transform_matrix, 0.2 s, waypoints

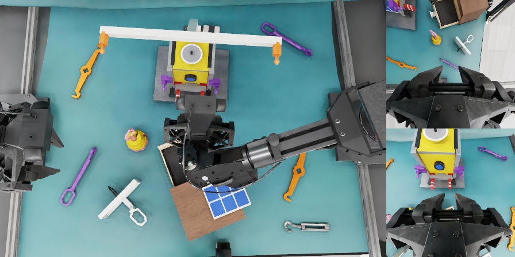R 22 -25 96, 72 -6 -69, -7 -100 1, 27. L -87 266 206, -12 -37 -92, -99 -2 13, 45. Camera -150 0 778, 20 -1 -98, -2 -100 0
right matrix: 0.693 -0.074 0.717 0.022 -0.042 -0.997 -0.062 -0.025 0.720 0.013 -0.694 0.096; gripper: 0.027
left matrix: 0.067 -0.991 -0.117 -0.087 -0.927 -0.018 -0.375 0.266 0.369 0.133 -0.920 0.206; gripper: 0.045

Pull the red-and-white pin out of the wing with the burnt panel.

right matrix: 0.684 -0.088 0.724 0.028 -0.065 -0.996 -0.059 -0.025 0.726 -0.006 -0.687 0.105; gripper: 0.026
left matrix: 0.062 -0.990 -0.124 -0.090 -0.924 -0.010 -0.383 0.264 0.378 0.138 -0.916 0.208
